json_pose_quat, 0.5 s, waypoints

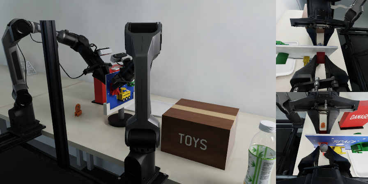R 253 -9 203, 1 71 -70, 100 -1 0, 27. L 252 42 217, -1 -72 -69, -100 2 0, 23. Camera -507 -614 491, 79 52 -31, 55 -84 0
{"right": {"position": [0.253, -0.009, 0.203], "rotation": [0.271, -0.656, -0.649, -0.274], "gripper": 0.027}, "left": {"position": [0.252, 0.042, 0.217], "rotation": [0.280, 0.644, -0.656, 0.276], "gripper": 0.023}}

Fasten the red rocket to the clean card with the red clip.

{"right": {"position": [0.252, -0.009, 0.203], "rotation": [0.272, -0.657, -0.648, -0.273], "gripper": 0.000}, "left": {"position": [0.252, 0.045, 0.218], "rotation": [0.278, 0.645, -0.654, 0.279], "gripper": 0.000}}
